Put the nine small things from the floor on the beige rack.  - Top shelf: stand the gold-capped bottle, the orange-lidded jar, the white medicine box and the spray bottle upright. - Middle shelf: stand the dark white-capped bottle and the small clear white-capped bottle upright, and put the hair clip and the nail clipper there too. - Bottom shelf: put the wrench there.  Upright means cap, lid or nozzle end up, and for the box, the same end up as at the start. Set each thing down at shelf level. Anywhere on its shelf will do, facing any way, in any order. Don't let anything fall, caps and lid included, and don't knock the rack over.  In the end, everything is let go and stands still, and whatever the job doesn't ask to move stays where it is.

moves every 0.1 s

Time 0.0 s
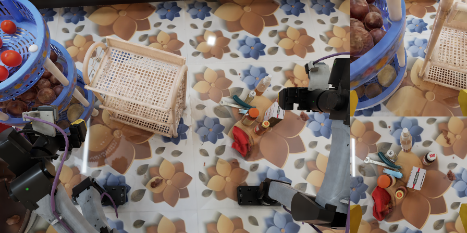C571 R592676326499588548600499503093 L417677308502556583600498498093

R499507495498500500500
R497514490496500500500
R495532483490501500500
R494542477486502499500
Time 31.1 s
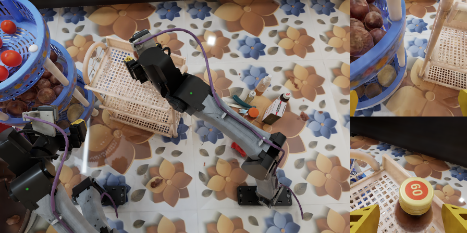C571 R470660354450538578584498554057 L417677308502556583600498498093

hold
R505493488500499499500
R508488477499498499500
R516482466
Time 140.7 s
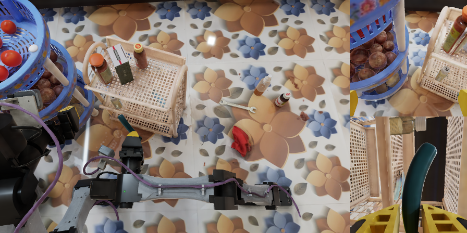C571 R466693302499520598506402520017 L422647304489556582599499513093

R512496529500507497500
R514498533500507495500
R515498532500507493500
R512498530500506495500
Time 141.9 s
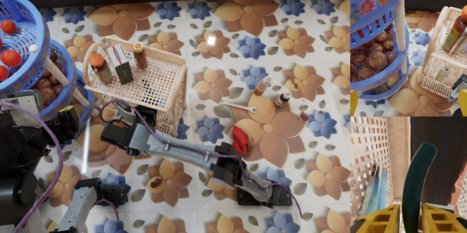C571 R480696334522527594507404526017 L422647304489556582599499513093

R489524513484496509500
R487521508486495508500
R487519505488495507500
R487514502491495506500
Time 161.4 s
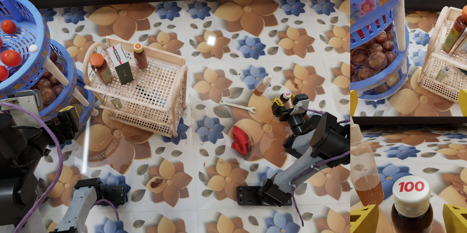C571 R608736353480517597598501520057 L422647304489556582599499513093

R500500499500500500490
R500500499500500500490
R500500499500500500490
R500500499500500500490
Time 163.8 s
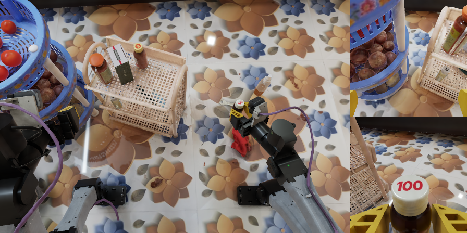C571 R546697324449529581585507552036 L422647304489556582599499513093

R451480467498507501500
R452477470502509503500
R453473475505511504500
R450474479507512505500
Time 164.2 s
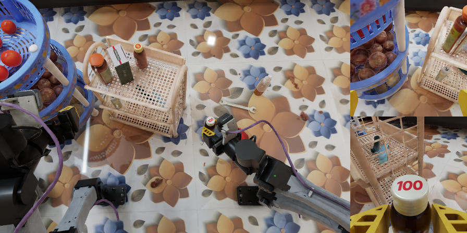C571 R522696309444534575581505558036 L422647304489556582599499513093

R446468481510512509500
R442460484513513513500
R438455486514513515500
R433455489514513516500
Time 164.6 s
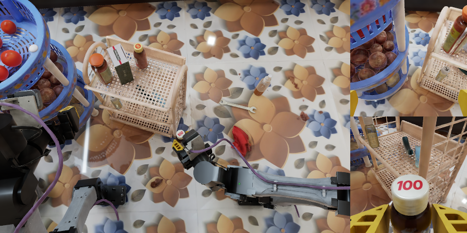C571 R499696299446529579582497557036 L422647304489556582599499513093

R430458489514513516500
R429464491515514514500
R428467493515514511500
R432470499516515508500
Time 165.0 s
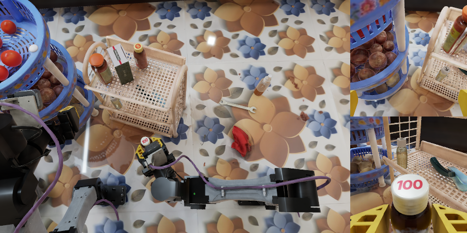C571 R471693295450515586586496551036 L422647304489556582599499513093

R436472504515516506500
R451475514514518504500
R462477522512518502500
R482480530509517500500
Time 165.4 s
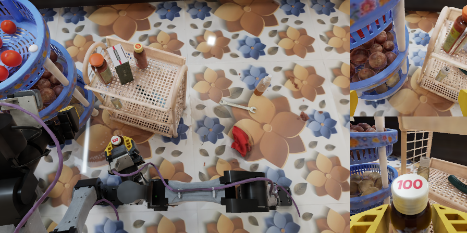C571 R451691296461502592592493539036 L422647304489556582599499513093

R495482537506516499500
R507485537504514499500
R510487532503511499500
R507491519502507499500
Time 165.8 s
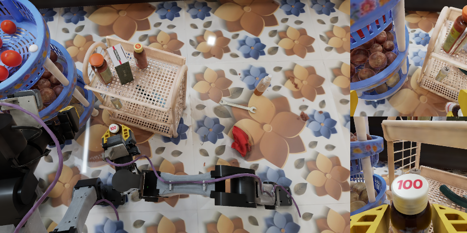C571 R452689305472498596596492528036 L422647304489556582599499513093

R502493510501504498500
R500495506501503498500
R500495506501502498500
R501496506501502498500
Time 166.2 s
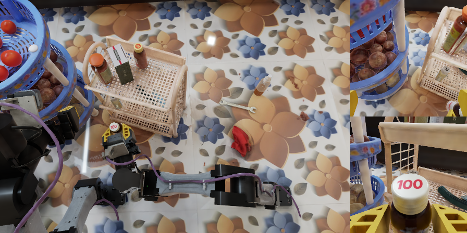C571 R452688306473498596596493527036 L422647304489556582599499513093

R500496506501502498500
R500496506501502498500
R500496506501502498500
R500496506501502498500
R500496506
R500496506
R500496506
R501497506
R501497505
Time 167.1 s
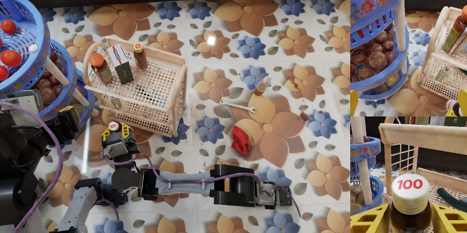C571 R452688307474497596596491526036 L422647304489556582599499513093

R501498504
R501499502
R501499502
R501499502
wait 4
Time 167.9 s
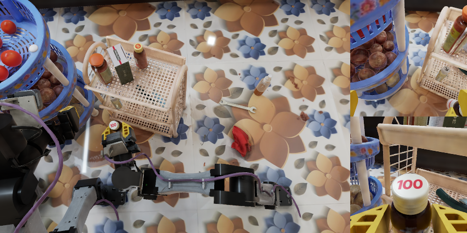C571 R452687307474497597596491525036 L422647304489556582599499513093

hold
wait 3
R502500505500501500500
R504500511500503500500
R509500522500505500500
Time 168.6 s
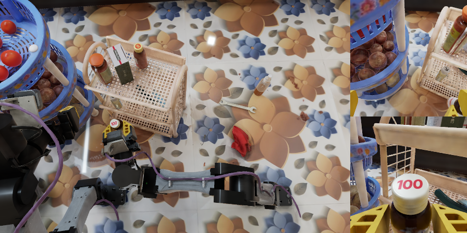C571 R453687309476497597597491524036 L422647304489556582599499513093

R513500529500507500500
R515501533500507500500
R516501532500507500500
R513501526500506500500
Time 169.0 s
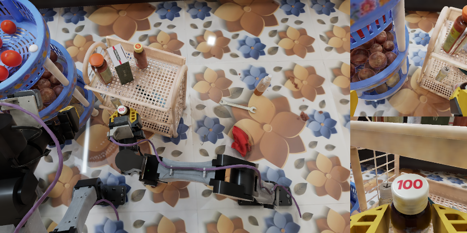C571 R458687321485497599598491515036 L422647304489556582599499513093

R510501520500505500500
R507501513
R505501509500502500500
R502501505
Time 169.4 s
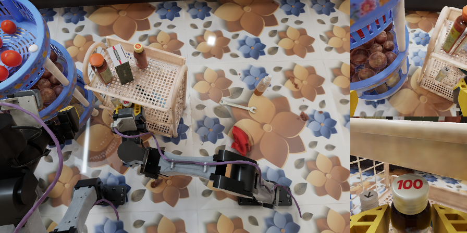C571 R461687326489497599599491511036 L422647304489556582599499513093

R501501502
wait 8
R500504500
R500507500500500498500
R501510500
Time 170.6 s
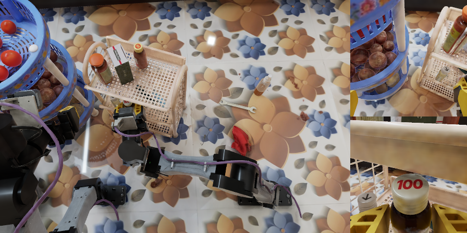C571 R461687326489497599599492510036 L422647304489556582599499513093

R501513500499500497500
R502515501499500497500
R503517501499500497500
R503519502499500497500
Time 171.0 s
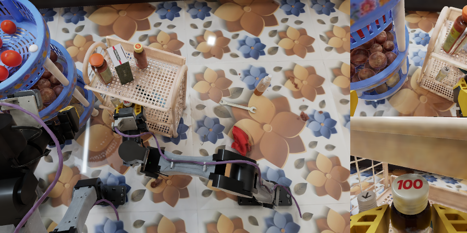C571 R461688326489497599599491510036 L422647304489556582599499513093

R503519502499500497500
R503519503
R503518503
R503518502
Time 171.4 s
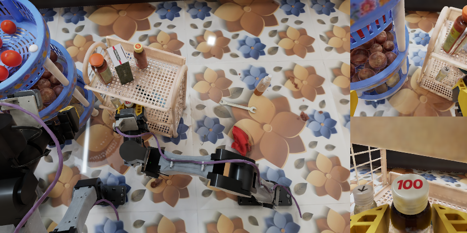C571 R462690327490497599599490510036 L422647304489556582599499513093

R502518502
R502518501
R502517502
R503517502499501498500
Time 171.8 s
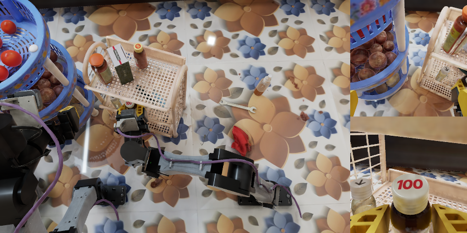C571 R462693327490497599599490510036 L422647304489556582599499513093

R503517502
R503518502
R503518502
R504518501
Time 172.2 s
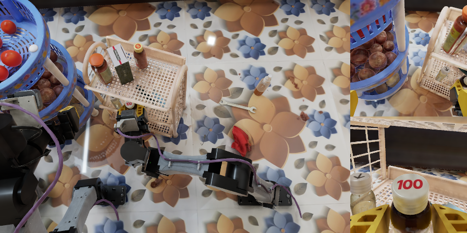C571 R462695327490497600599490509036 L422647304489556582599499513093

R504518501
R500500500500500500500
hold
hold
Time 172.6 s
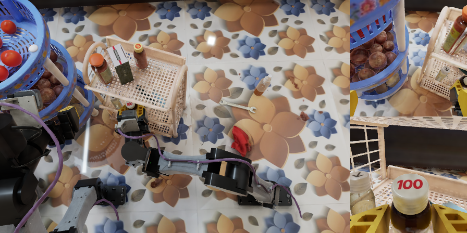C571 R462695327490497600599491509036 L422647304489556582599499513093

hold
R500500500500500500517
R500500500500500500517
R500501500500500500512
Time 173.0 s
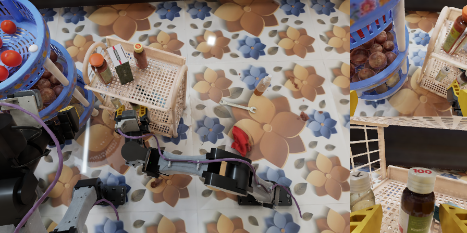C571 R462695327490497600599491509052 L422647304489556582599499513093

hold
hold
hold
R498501489
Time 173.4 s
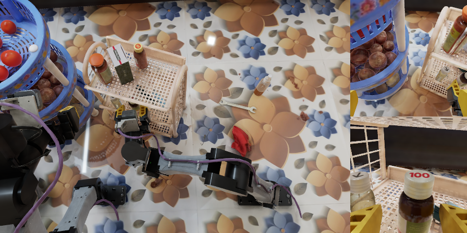C571 R462695327491497600599491509052 L422647304489556582599499513093

R495502478
R497500467499500499500
R498499459
R501500449498495497500
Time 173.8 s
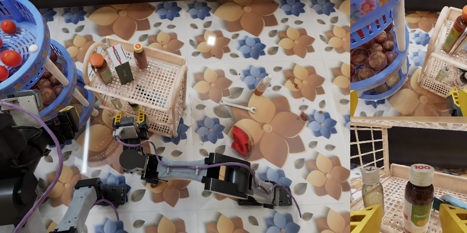C571 R460695320490497599599491509052 L422647304489556582599499513093

R508501445497492495500
R525499450495489494517
R538491457494488495517
R560489473492489494510
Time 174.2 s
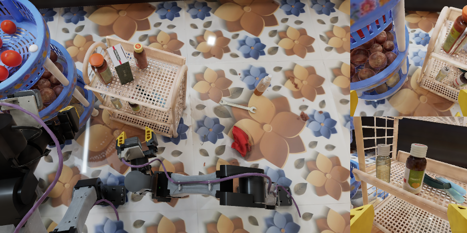C571 R467697305481502598597484519069 L422647304489556582599499513093

R573494484491489492500
R581505494489488489500
R582513499487487488500
R581518508485488489500
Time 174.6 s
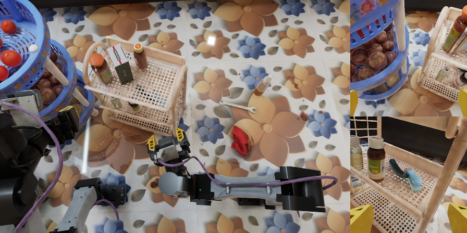C571 R493693304471512595593480531070 L422647304489556582599499513093

R582522517483490490500
R579525524482491491500
R576528525480491492500
R572531525480491493500
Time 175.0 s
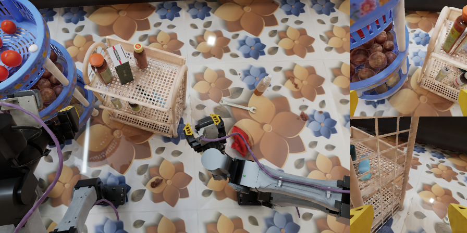C571 R521693316471525593593484533070 L422647304489556582599499513093

R569533523480490494500
R566536519482489495500
R563536515484488496500
R560536510487488499500
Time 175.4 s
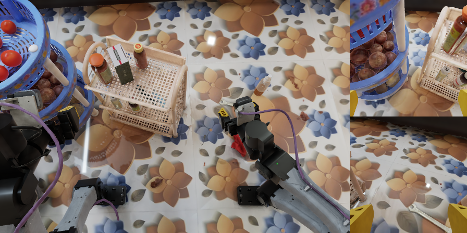C571 R550698329479537590595487528070 L422647304489556582599499513093

R556533508491487503500
R552531506496487506500
R548526508501487509500
R540521518507487510500
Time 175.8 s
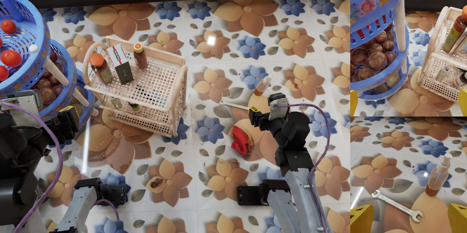C571 R578708334483543589598495521070 L422647304489556582599499513093

R535515530512487510500
R523513538514487508500
R515505543518488505500
R504493541520489501500
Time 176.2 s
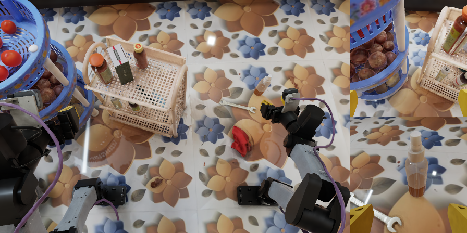C571 R591723346476542587597506524070 L422647304489556582599499513093

R500485539520492499500
R499476531518494498500
R498473525516495498500
R495477514512495500500
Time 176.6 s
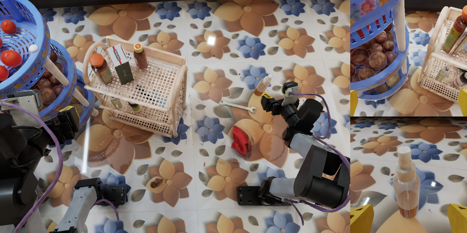C571 R593722354474533591596501527070 L422647304489556582599499513093

R493483507509496501500
R492487503506496502500
R491488501505496502500
R491491500503496503500
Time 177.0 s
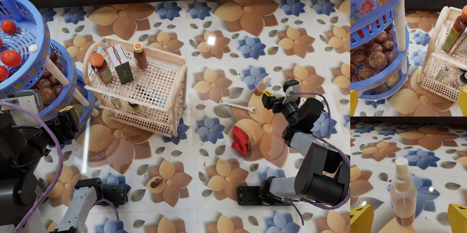C571 R593721356475530592596499527070 L422647304489556582599499513093

R491492500503496503500
R491492500503496503500
R491492500503496503500
R491493500502496503500
R491493500502496503500
R491493500502496503500
R491493500502496503500
R491493500502496503500
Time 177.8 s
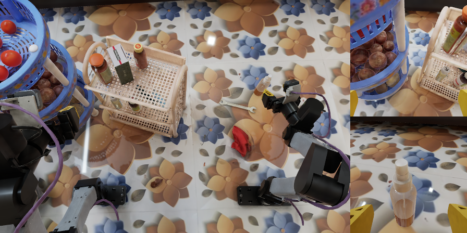C571 R593720356474529592596498527070 L422647304489556582599499513093

R491493500502496503500
R492494500502497503500
R494494500502497502500
R495495500
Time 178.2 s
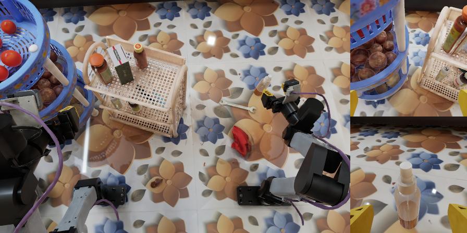C571 R592719356472528592596501529070 L422647304489556582599499513093

R496496500
R497497500
R497497500
R498497500
R498497500
R498497500
R498497500
R498497500
R497501504
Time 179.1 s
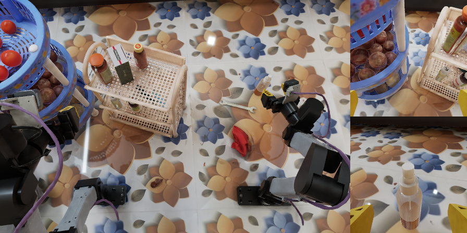C571 R592719356471527592595501530070 L422647304489556582599499513093

R496504507502500500500
R494513514503500500500
R495520520503501501500
R496522523504502501500
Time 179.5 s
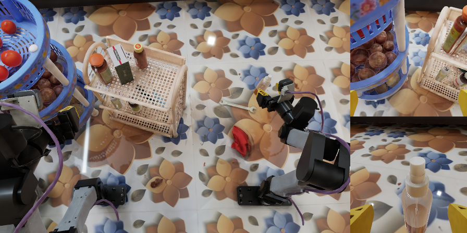C571 R588725359467527590594503534070 L422647304489556582599499513093

R499518525505504500500
R501511523507505499500
R503508521507505498500
R504505516506505498500
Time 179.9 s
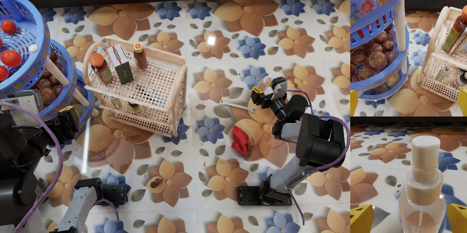C571 R586731365466523591594503535070 L422647304489556582599499513093

R505505513505505499500
R506503509503505499500
R506503505502505499500
R506502503500504499500
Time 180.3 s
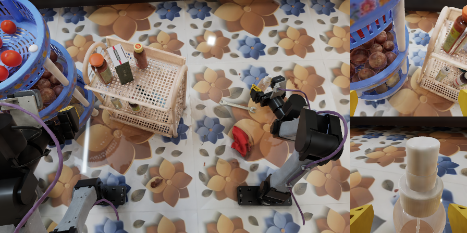C571 R586731368466520592594501534070 L422647304489556582599499513093

R505503502500504499500
R505504502499504499500
R505505501499504499500
R505505501499504499500
R505505501499504499500
R505505501499504499500
R505506501498504499500
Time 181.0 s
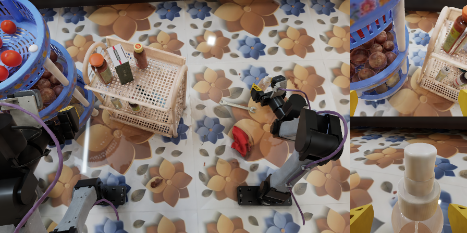C571 R586730368467519593594500533070 L422647304489556582599499513093

R504506501498504500500
R503506500498503500500
R502505500
R502505500
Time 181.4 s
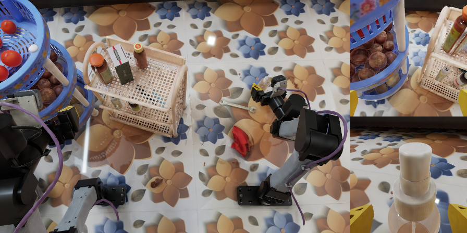C571 R587731368469519593595500532070 L422647304489556582599499513093

R502505499
R502505499
R502505499
R501505499
R502505499
R501505499
R501505499
R501505499
R501505499
R501505499
R501505499
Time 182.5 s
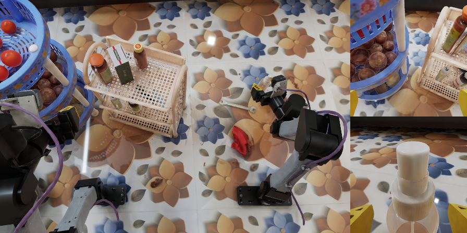C571 R587731368470520593595500531070 L422647304489556582599499513093

R501504499
R500504499
R500503499
R500503499
R500503499
R500502499
R500502499499500500495
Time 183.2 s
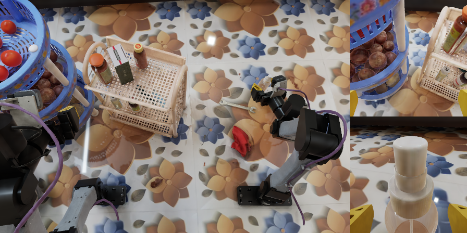C571 R587731368470520593595500530069 L422647304489556582599499513093

R500502499499500500495
R500502499499500500490
R500502499499500500490
R500502499499500500490
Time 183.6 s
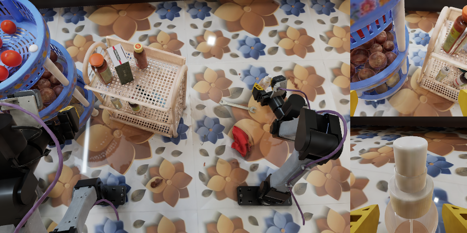C571 R587731368470520593595500530056 L422647304489556582599499513093

R500502499499500500490
R500502499499500500490
R499502499499500500490
R500502499499500500490
